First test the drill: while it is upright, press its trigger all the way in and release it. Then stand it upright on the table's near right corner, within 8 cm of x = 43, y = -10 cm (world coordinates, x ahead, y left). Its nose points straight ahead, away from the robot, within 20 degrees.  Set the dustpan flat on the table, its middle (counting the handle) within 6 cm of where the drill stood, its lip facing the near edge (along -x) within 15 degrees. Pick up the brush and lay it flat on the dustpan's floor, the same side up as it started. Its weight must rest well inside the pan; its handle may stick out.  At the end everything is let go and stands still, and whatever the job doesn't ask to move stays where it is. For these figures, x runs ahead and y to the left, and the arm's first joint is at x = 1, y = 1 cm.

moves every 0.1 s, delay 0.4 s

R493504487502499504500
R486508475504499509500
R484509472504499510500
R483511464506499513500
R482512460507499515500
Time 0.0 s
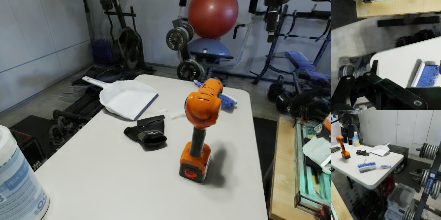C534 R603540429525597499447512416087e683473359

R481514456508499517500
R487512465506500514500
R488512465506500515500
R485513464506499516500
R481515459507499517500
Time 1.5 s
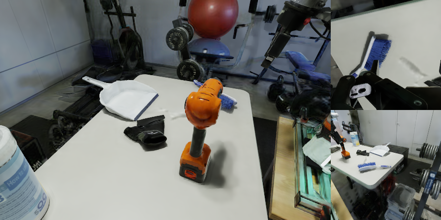C534 R582551394483597518450507414087e709490348

R485510469506499516500
R481511464506499518500
R480513461507499519500
R480513461507499519500
R481512464507499519500
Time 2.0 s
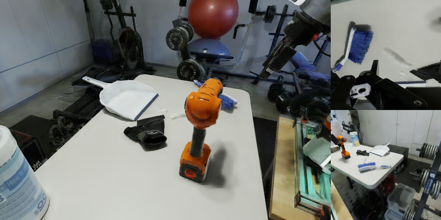C534 R575555381468592523451505413087e715495348

R481512465507498519500
R480511465507498519500
R481511467506498518500
R480512465506498518500
R478513465506498518500e492517463
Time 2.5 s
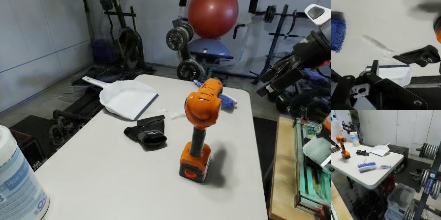C534 R566559366449580530453503412087e719500347

R479511470506499516500e490518460
R477511472507499517500
R474508469507499519500
R476505472506499517500
R477503474506500516500
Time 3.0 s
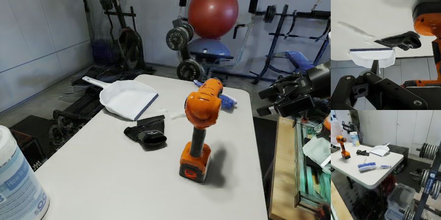C534 R560563351431564534457501410087e719504341

R478500477506500515500
R480499478506500515500
R482498481506500514500
R484496486505500512500
R486495489504500511500
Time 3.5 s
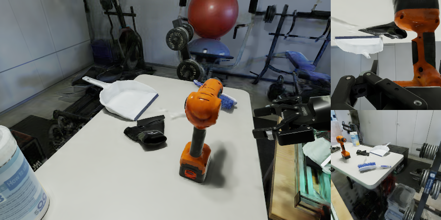C534 R553569340420547536459500409087e715513327

R487495491503500510500
R488496491503500509500
R488496491503499508500
R488496491503499508500
R488497491502499508500
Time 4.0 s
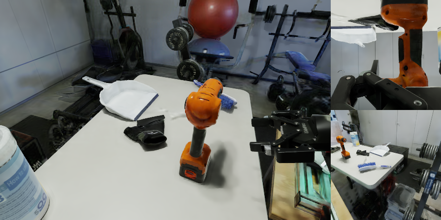C534 R549570333415536538460501408087e714525319

R489497494502500507500
R491496496501500505500
R492496498501500504500
R493496499500500503500e497516493
R494497499e497515493
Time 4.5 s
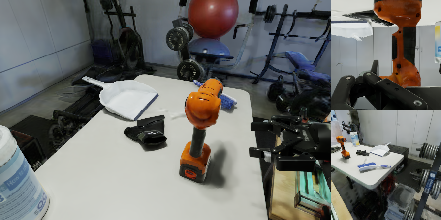C534 R548571330412530538461501408087e714532317

R494497499501500503500
R494497500503500502500
R495497500
R497498500
hold
